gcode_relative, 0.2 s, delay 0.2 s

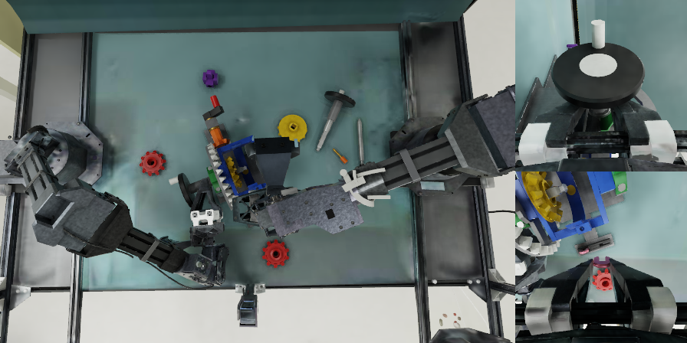R -123 -50 166, 15 1 -99, 5 -100 0, 21. L -73 97 91, 100 8 3, -3 1 100, 21. Camera -161 -10 797, 16 -2 -99, -2 -100 2

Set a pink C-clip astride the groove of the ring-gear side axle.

T1 G91 G1 X8.7 Y6.7 Z0.4 A0.2 B0.4 C-7.8 S10.2
T2 G91 G1 X0.0 Y0.0 Z0.0 A0.0 B0.0 C0.0 S16.7
